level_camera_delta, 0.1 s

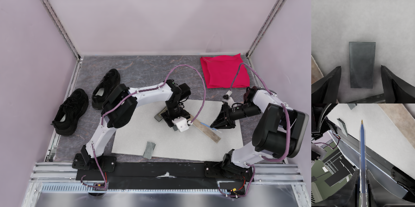R 245 735 300, -77 64 2, 61 75 -25, 9. L 77 823 355, 24 87 -43, -89 2 -45, 60. Camera 851, -2 87 50, 100 3 0

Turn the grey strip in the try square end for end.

R500500500500500500491 L500500500500500500501
